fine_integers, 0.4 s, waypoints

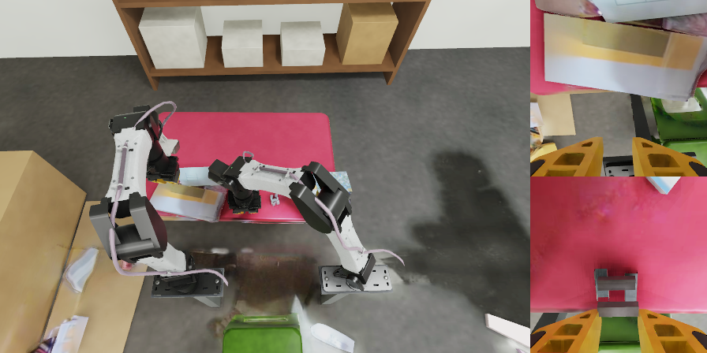R 222 76 31, -1 -2 -100, 1 -100 2, 23. L 260 297 180, -1 -1 -100, -8 -100 1, 17. Camera -151 13 910, 49 0 -87, -2 -100 -1
22215,7647,3149,31196,130,-119,2331,25982,29721,18002,31331,-1302,-95,1727

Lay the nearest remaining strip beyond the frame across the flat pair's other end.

22048,7822,2444,31215,-124,-228,1226,25998,29722,17982,31339,-1305,-114,1704
